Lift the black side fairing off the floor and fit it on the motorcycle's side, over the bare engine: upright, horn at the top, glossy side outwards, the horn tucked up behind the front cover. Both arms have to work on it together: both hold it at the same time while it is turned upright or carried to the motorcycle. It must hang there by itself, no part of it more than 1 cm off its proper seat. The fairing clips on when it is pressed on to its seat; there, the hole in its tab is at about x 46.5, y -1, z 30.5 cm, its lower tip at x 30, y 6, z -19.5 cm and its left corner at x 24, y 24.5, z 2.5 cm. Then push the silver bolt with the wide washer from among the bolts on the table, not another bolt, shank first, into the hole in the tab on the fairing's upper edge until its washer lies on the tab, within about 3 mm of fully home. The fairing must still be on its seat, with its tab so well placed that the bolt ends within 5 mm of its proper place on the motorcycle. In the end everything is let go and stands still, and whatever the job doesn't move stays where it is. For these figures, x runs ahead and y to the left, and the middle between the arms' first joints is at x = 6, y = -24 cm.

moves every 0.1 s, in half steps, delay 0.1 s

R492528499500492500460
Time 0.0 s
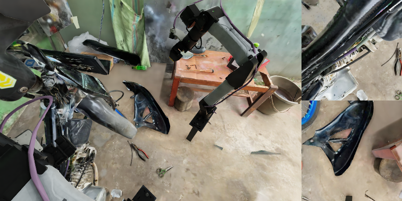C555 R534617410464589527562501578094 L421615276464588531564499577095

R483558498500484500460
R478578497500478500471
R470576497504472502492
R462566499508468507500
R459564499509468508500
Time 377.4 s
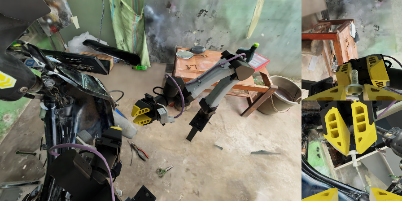C555 R483610310424483437488409539026 L473607299519530593511405529015

R473518511468532484500 L463500511490472450490
R473518511468532484500 L462498509489470453490
R474518509466532485500 L459494509489470453490
R473514511466532485500 L456494508490470454490
R474510512466532488500 L450498508489468453490
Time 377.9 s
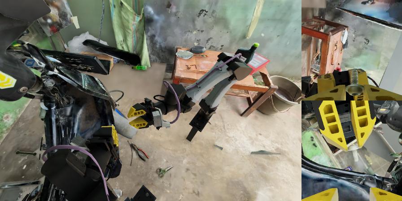C555 R479612309413482453487418556026 L468606300514531594480408534015

R476502511466532488500 L450502508488468451490
R476494511466532491500 L448502507489468453490
R477492510464530492500 L444502505489468456490
R477500510466530491500 L427504503491462469490
R477506510469528489500 L411504502494460479490
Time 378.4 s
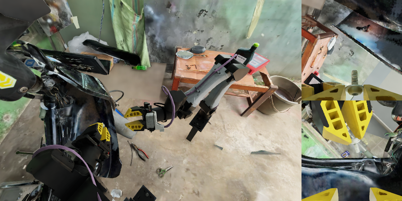C555 R475612309406483472492430571026 L459605301507533594451419532015

R483506508476524491500 L423504501494464489490
R485506507477522493500 L414500505496466495490
R485512504478520491500 L408496507499468498490
R484518502480518490500 L393494508498466501490
R488518501486514491500 L416494506498472501490
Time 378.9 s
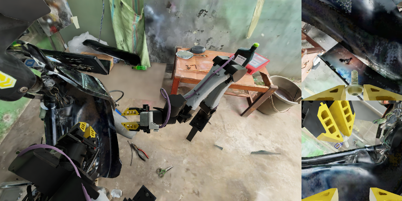C555 R472611310402483487499442581026 L444606302492536593439424524015

R487516500486516491500 L420492513500472503490
R488516497483516491500 L422494517500470503490
R488516494483516491500 L416496519500468503490
R490520497486512491500 L427496516500472503490
R492520499492508493500 L444496522501474504490
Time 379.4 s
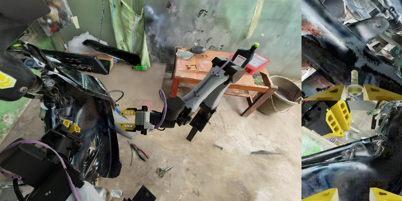C555 R471610310401486497504450586026 L430606305479538590436425516015

R493520498496506495500 L459496526502476506490
R495518494 L466496528502476506490
R497516492 L465502524502476503490
R497514492 L465508514500478500490
R498512491 L468514511500480500490
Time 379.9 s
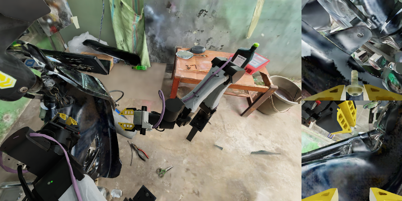C555 R470611311401488500506452587026 L427604310470536589438422510015

R498510491 L470516513499480498490
R499504496 L472518516500482500490
L472520516499482498490
R501496502 L472520513499482498490
R500494500 L476518508499484498490
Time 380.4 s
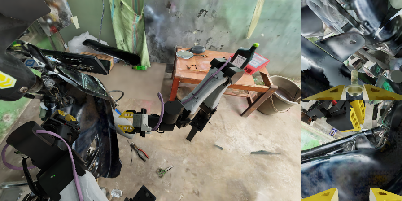C555 R470614310401490500505451587026 L425604312465535587438422506015

R500494500 L480516503499488498490
R500494500 L481518502499490498490
L484518502498490497490
L484520502498492497490
L488516501498492497490
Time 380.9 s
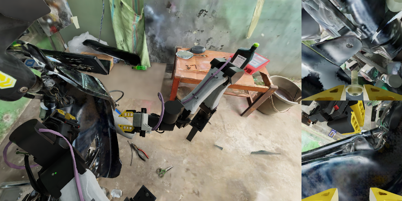C555 R470613310401489500506452587026 L423605313462535586438422504015

L493510500
L497502500
hold
hold
hold
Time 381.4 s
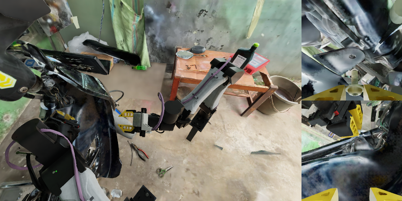C555 R470613310401489500506452587026 L422606313460536584437422503015

hold
L498504504
L496506508
L494510509
L493512510
L493510508
L493506508
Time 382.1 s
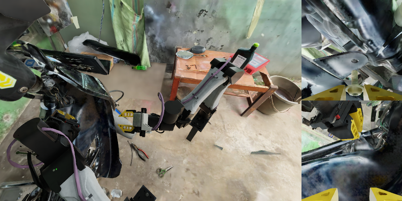C555 R470613310401489500506452587026 L421608314460536584437423503015

L494504505
L494502505
L495502504
L497502502
hold
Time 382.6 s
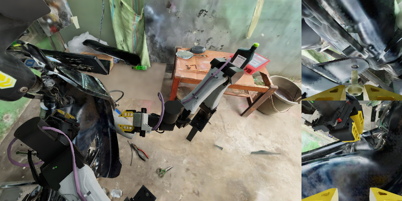C555 R470613310401489500506452587026 L420609315460536584437422503015

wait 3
L498502501
L497502502
L495504504
L495504504
L495502504
L497502502
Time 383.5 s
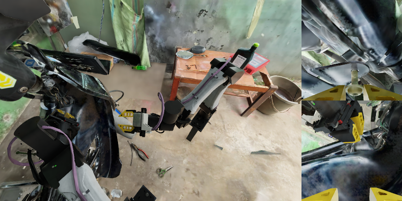C555 R470613310401489500506452587026 L419609316460536584437422503015

L497502502
L497502502
L497504502
L497504502
L495504504
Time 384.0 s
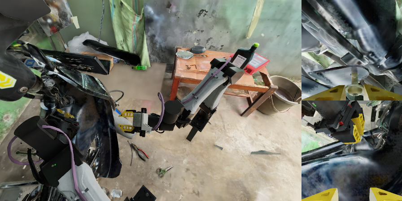C555 R470613310401489500506452587026 L419609316460536584437422503015

L495504504
L495504504
L495504504
L495504504
L495506504
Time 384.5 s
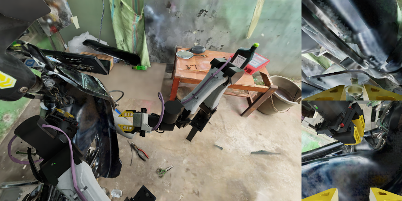C555 R470613310401489500506452587026 L418610317460536584437422503015

L495508504
L492506503
L494506502
L494506502
L494508502
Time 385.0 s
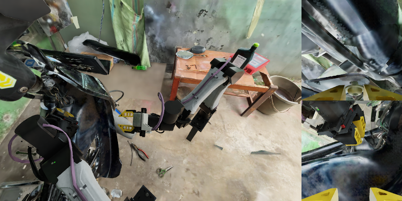C555 R470613310401489500506452587026 L418610318460535585437422503015

L492508503
L492508503
L492508503
L493506500
L494504499
L496504498
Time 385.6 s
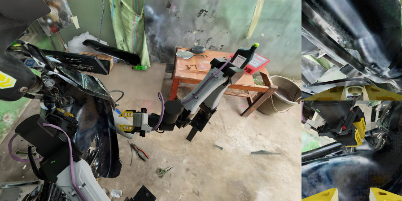C555 R470613310401489500506452587026 L417611319460536585437422503015

L496504498
L497504500
L497504500
L497504500
L497504500
hold
L498502501500500500514
L498502501500500500512
L500502500500500500510
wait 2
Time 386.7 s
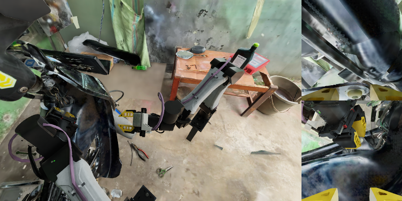C555 R470613310401489500506452587026 L416611319459535584437422503026

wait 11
L506500498
L506498495
L510496493
L513494490
L519488485
L525484481
L531476474
L537470469
L540468447499512498500
L541468429499522496500
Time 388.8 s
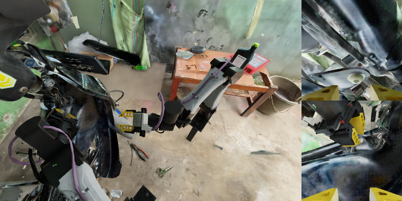C555 R470613310401489500506452587026 L419609316460536584437422503026

L535474441498522497500
L555470456499532498500
L573468470500538500500
L574466469503536500500
L571466468504532502500
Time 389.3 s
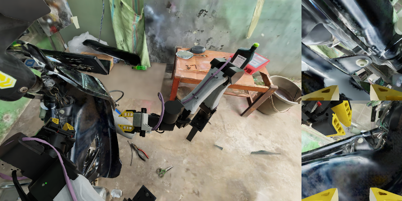C555 R470613310401489500506452587026 L423608305470539587434425511026

L569468478505530504500
L561470481504526505500
L553472484504522505500
L549470485504520505500
L546470485505518506500
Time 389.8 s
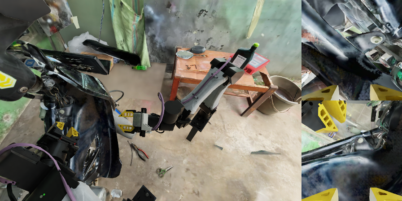C555 R470613310401489500506452587026 L429607302479539590435426517026

L543468485506516505500
L543470485506516505500
L539470488504514505500
L534472492504512505500
L529472495504510505500
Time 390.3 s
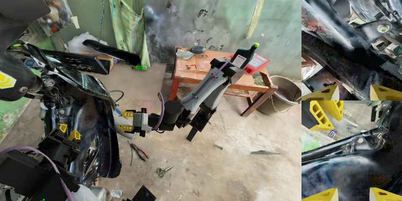C555 R470613310401489500506452587026 L432607300484538591436426520026

L525474496505508504500
L524474495505508504500
L522474496504506505500
L519476495504506505500
L515484496504504505500
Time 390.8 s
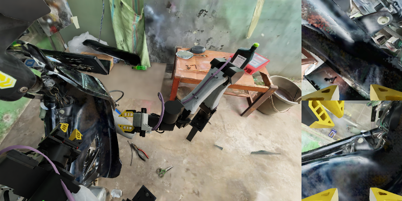C555 R470613310401489500506452587026 L434605300486537592437425521026

L509494498
hold
L497506500
L496506501
L496506501
L496506501
L496506501
L497506500
L497506500
L498506501
L498504501
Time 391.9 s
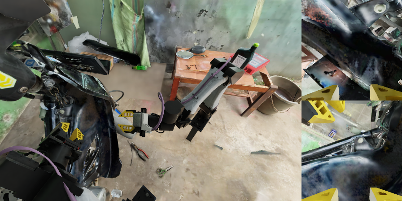C555 R470613310401489500506452587026 L436603299487536592439424521026

hold
hold
hold
hold
hold
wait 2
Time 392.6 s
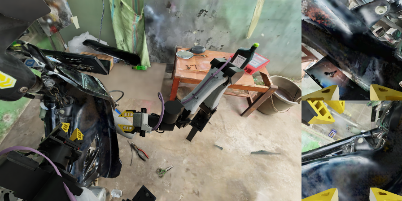C555 R470613310401489500506452587026 L436603299487536592439424521026

hold
hold
hold
hold
hold
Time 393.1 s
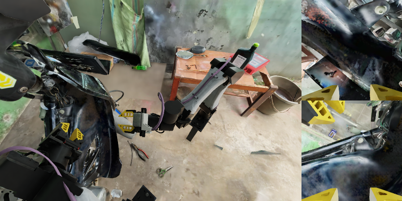C555 R470613310401489500506452587026 L436603299487536592439423521026

hold
hold
hold
hold
hold
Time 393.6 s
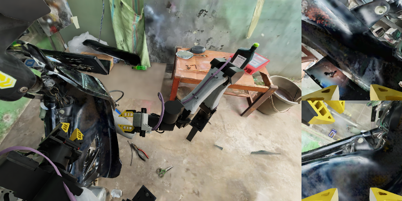C555 R470613310401489500506452587026 L436603299487536592439423521026

done
